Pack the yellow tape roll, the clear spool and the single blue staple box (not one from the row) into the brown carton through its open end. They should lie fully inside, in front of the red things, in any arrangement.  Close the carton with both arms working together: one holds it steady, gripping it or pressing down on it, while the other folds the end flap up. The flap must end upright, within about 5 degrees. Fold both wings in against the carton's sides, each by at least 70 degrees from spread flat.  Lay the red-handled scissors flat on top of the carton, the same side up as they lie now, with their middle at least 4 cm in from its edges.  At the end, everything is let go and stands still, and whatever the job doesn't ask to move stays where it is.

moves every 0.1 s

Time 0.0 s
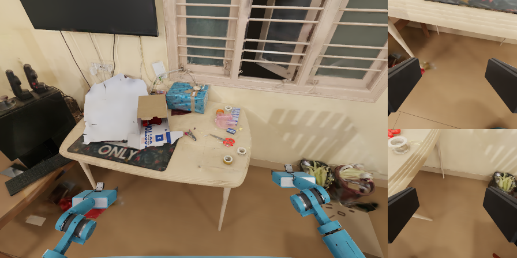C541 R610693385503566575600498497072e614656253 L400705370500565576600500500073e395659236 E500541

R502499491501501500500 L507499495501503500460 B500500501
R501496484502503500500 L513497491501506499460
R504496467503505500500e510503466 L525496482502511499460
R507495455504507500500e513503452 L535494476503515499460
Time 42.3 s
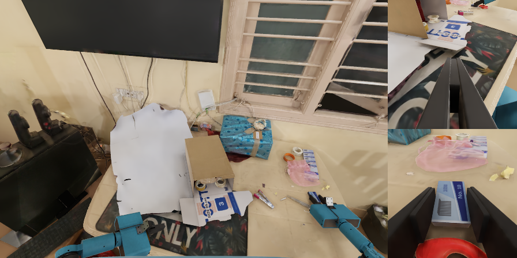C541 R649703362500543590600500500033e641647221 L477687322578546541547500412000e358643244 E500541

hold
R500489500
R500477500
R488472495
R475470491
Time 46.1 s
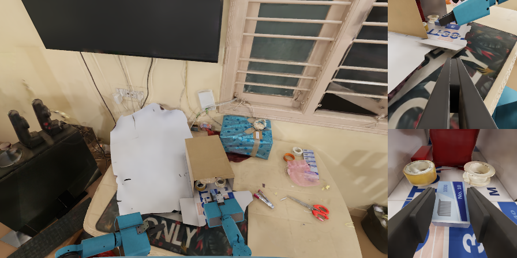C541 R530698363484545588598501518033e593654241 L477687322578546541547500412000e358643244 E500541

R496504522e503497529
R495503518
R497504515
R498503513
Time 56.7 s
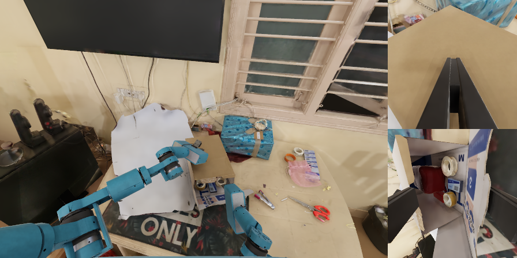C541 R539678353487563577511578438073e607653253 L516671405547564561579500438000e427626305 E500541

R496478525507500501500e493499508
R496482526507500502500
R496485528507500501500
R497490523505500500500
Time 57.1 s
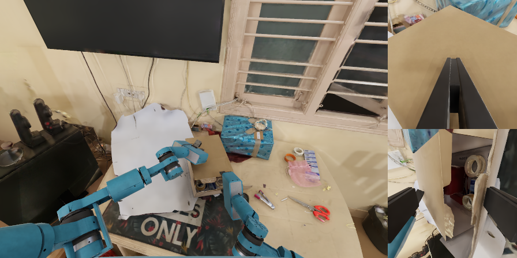C541 R537671364486555582509584446073e605652258 L516671405547564561579500438000e427626305 E500541

R497494518504500501500
R497497516504500501500
R498497515503500500500
R499498508
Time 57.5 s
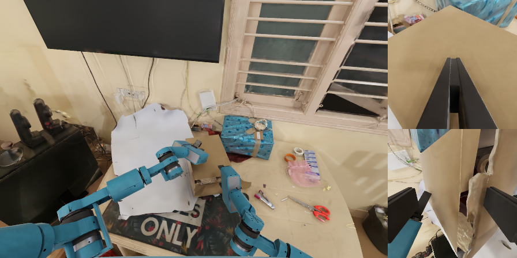C541 R536669370485551585509586450073e605651261 L516671405547564561579500438000e427626305 E500541

R500499502
hold
hold
R505500490
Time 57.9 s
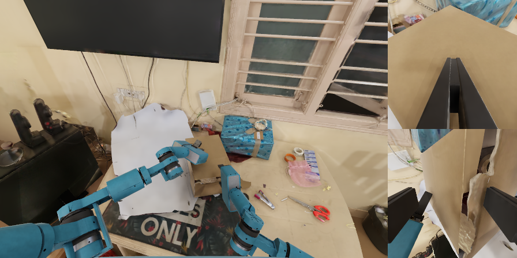C541 R536668370485550585508586450073e606651260 L516671405547564561579500438000e427626305 E500541

R510500480
R519507474498499500460
R528513472497498499460
R533522485495496498460
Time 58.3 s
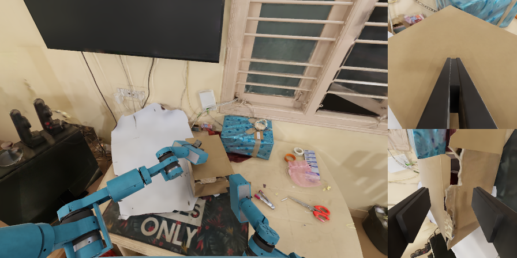C541 R544672360483553583510585448038e614652253 L516671405547564561579500438000e427626305 E500541

R535530499493494498460
R537530505492494497470
R537530506492494497484e534491503
R536529506493493497500e533490503
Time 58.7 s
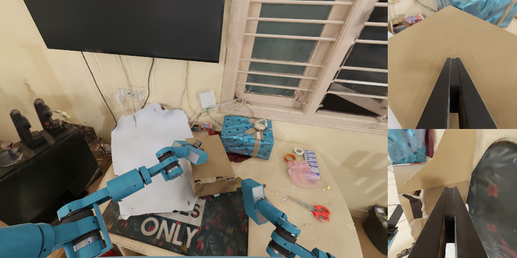C541 R558685361477563574518577439000e630649254 L516671405547564561579500438000e427626305 E500541

R537530506492494497500
R533527510493494498500
R529523514494494498500
R517513521497494498500
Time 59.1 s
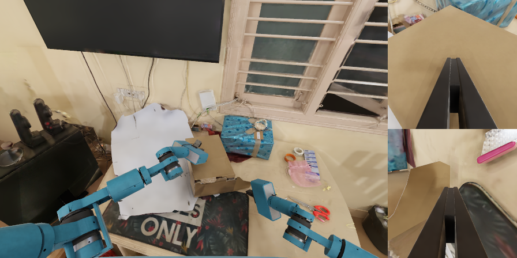C541 R570696366472571565526571434000e642643260 L516671405547564561579500438000e427626305 E500541

R504503528500495499500
R496500530500489500500
R492499529500483500500
R491497529501481499500e512470544
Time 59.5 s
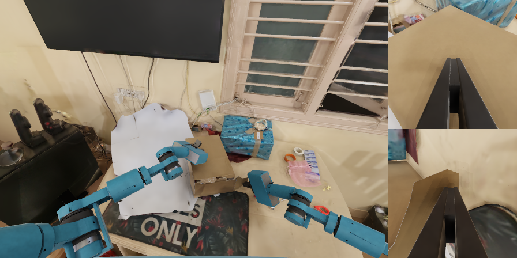C541 R567697377460571558538571441000e646634276 L516671405547564561579500438000e427626305 E500541

R486498527501479499500e507465549
R483498521500481500500
R484497518500483499500
R485497512501486499500
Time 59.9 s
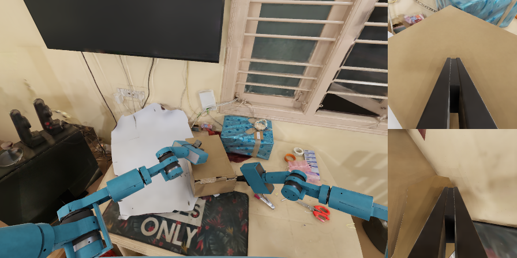C541 R559696384445571545554571454000e647620294 L516671405547564561579500438000e427626305 E500541

R487497510501489500500
R493498506500494500500
R499499503
hold
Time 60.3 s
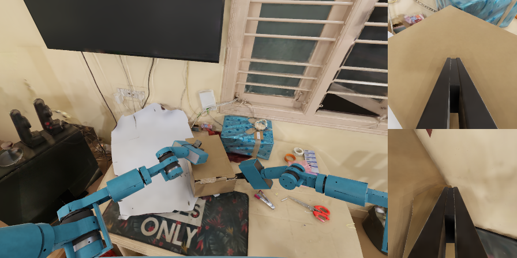C541 R558697386443571541557570458000e646614301 L516671405547564561579500438000e426626305 E500541

hold
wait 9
R509493498 L496491496
R518486496 L493481492
R531482494500500500540 L488476489
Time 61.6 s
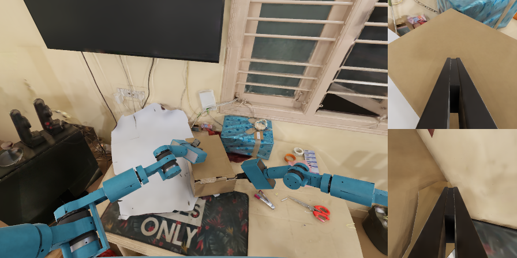C541 R562693384442571540558570458005e650612299 L514666402547564560579500439000e423628304 E500541

R537479492500501500540 L484475486
R547483485493512502539e536496472 L471484479502499499500
R553489478485521505523e536500464 L460493473504498497500e464531469
R556493473483524506508 L451501467504498497500e459535458
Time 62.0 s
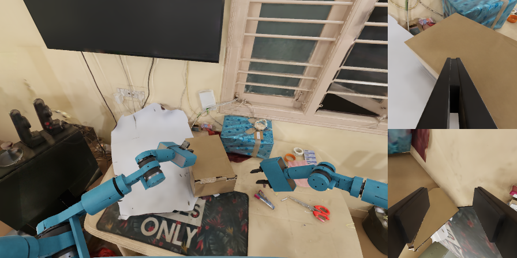C541 R581686377447574541543565438048e664609288 L501660392548561563580500440000e410635297 E500541

R557494472483525505500 L447502465503498497500
R558495471483524505500 L445503465503499498500
R558495471483524505500 L446503465503499498500
R558495471482525505500 L453503469503498498500e463516456
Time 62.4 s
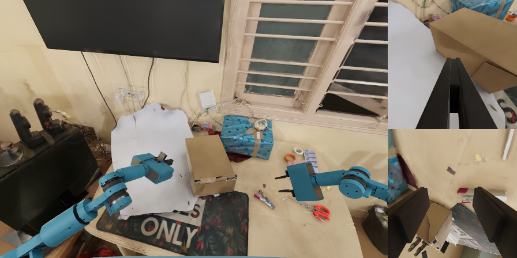C541 R605684365456581538510547412048e677605274 L479660378548556567581500441000e391645280 E500541

R557494471482525505500e522489468 L461503474503498498500e470511460
R558494472483525505500e520489469 L474503482
R556495471483525506500 L483503489
R557495471482526506500 L493500495
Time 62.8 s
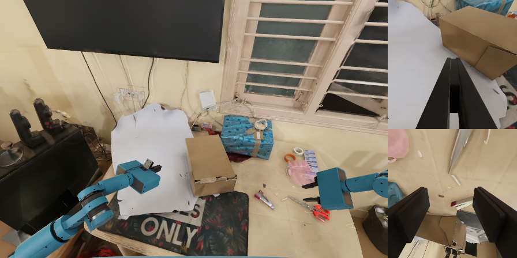C541 R628682353462587531472521406048e686599262 L469661372548554569582501442000e382647270 E500541

R558495471481526505500 L498500499
R546502478485521504500
R534510485489516503500
R514515494494508502500
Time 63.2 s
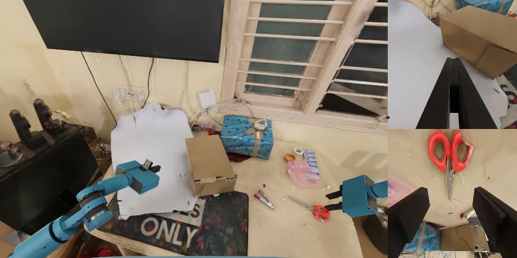C541 R646684345465591523446500416048e689594257 L469661372548554569582501442000e381647270 E500541

R499518502
R495511502 Le495498502
R498503500e498506499 Le495498502
Re499505497
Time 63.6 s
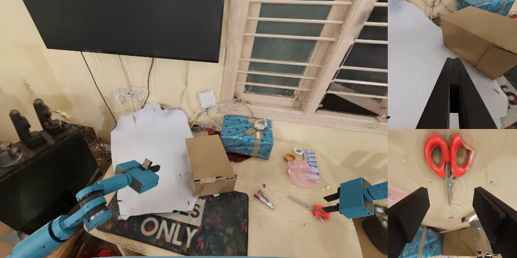C541 R645687345464591522445499416048e688597258 L468661372548553569582500443000e381647270 E500541

hold
hold
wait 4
R495509504
R489517508
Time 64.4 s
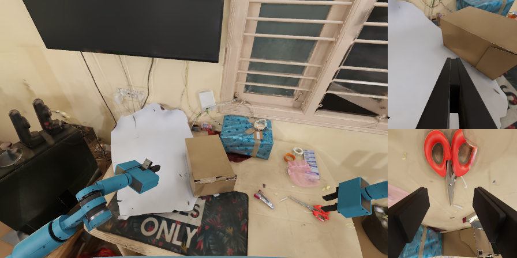C541 R644689347464591523445500416048e687599259 L468660372548553569582500443000e381647270 E500541

R484522510
R483525511
R486522508
R490517505
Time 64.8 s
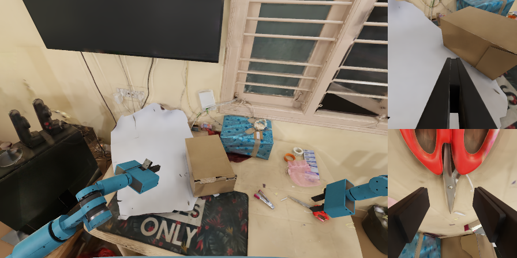C541 R638699350464591523445500416048e682604264 L468660372548553569582500443000e381647270 E500541

R493514504
R494514503
R497508502
R499502500
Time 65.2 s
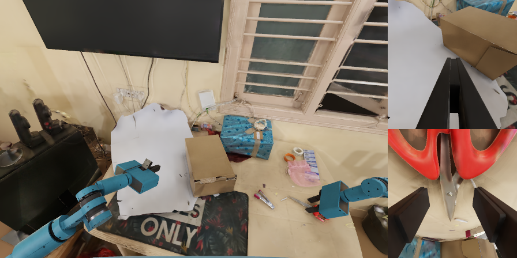C541 R637703351464591523445499416048e680607266 L468660372548553569582500443000e381647270 E500541

hold
hold
R499503499501501499488
R499506499500501499488
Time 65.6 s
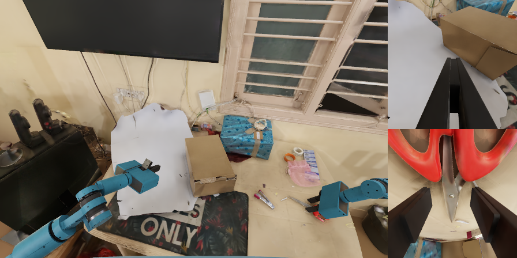C541 R637704351465591524444500417041e680607265 L468660372548553569582500443000e381647270 E500541

R499504498500500500464
R499501500500500501468
R500500500500500500480
R500500500500500500487
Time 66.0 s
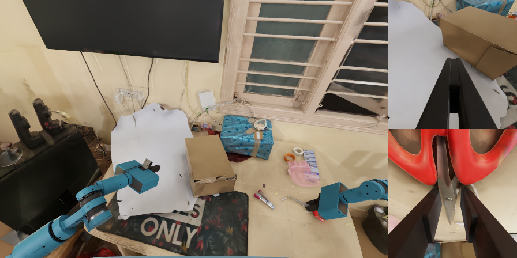C541 R637705351465591524444500417021e680607265 L468660372548553569582500443000e381647270 E500541

R500500500500500500487
R500500500500500500487
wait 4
R500488500
R500477500
